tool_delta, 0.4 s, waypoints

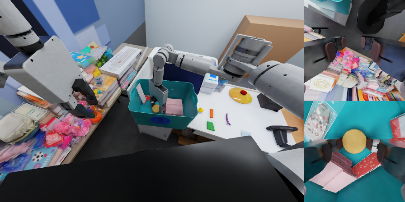R 42 724 434, 1 100 -2, -57 2 82, 78. L -278 396 233, -1 100 0, 10 0 -100, 60. Base. Head -9 54. Camera 741, 0 81 58, 100 0 0

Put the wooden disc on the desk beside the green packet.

R500497496500500500501 L500500501500500500499 B500500500 E500499
